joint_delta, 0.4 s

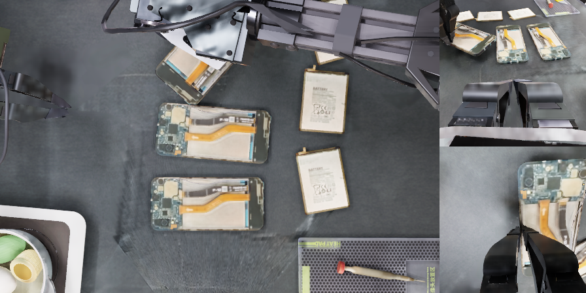R joints -13 42 -26 -8 79 123, 146 33 48, 12 -10 -99, -68 -73 -1, 1. L joints 42 -14 78 70 -47 -27, 39 195 82, -17 -85 -49, -98 19 0, 0. Camera -26 -17 865, 2 2 -100, 0 -100 -2

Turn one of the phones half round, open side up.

R480510500517528662499
